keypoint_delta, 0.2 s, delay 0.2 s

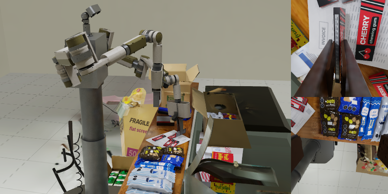R 54 531 1403, 0 100 1, -9 1 -100, 84. L 203 809 1668, 11 99 -12, -68 16 71, 6. Camera 865, 0 34 94, 100 0 0

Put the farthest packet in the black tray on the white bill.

R500500500500500500500500500 L499511500505499495497501503
